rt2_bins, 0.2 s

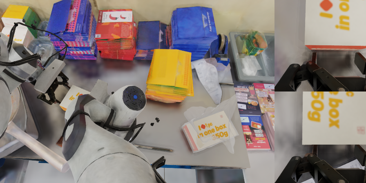R 373 143 19, 14 39 -91, 93 -36 -1, 71. L 444 332 21, -15 -38 -91, -94 35 0, 72. Camera 152 3 753, 41 1 -91, 4 -100 1

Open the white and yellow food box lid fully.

0 128 128 128 128 128 128 51 128 128 128 128 128 128 47
